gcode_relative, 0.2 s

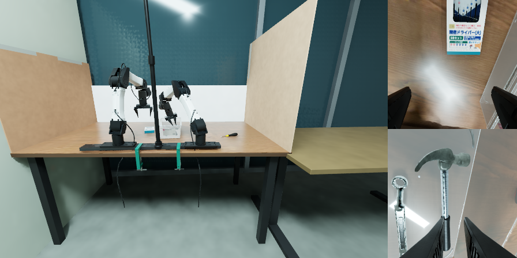R 368 -51 64, 7 -32 -94, 21 -92 33, 23. L 331 180 151, 6 1 -100, 24 -97 0, 91. Camera -893 -193 369, 97 -2 -26, -2 -100 0

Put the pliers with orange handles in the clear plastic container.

T1 G91 G1 X-3.0 Y-0.8 Z23.1 A0.6 B1.0 C2.3 S24.3
T2 G91 G1 X0.0 Y0.0 Z0.0 A0.0 B0.0 C0.0 S92.4
